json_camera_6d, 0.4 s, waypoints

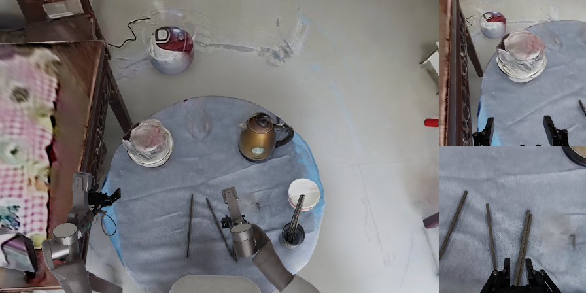R 41 263 1287, -14 -6 99, 97 -22 12, 21. L -377 144 1157, 17 -43 89, 98 16 -11, 70. Camera 1358, 0 -46 -89
{"right": {"position": [0.041, 0.263, 1.287], "rotation": [-0.207, -0.974, -0.089, 0.969, -0.217, 0.122], "gripper": 0.021}, "left": {"position": [-0.377, 0.144, 1.157], "rotation": [0.095, -0.889, -0.448, 0.981, 0.161, -0.111], "gripper": 0.070}}

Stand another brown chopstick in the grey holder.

{"right": {"position": [-0.019, 0.261, 1.335], "rotation": [-0.354, -0.924, 0.148, 0.928, -0.326, 0.181], "gripper": 0.020}, "left": {"position": [-0.377, 0.144, 1.157], "rotation": [0.095, -0.889, -0.448, 0.981, 0.161, -0.111], "gripper": 0.070}}
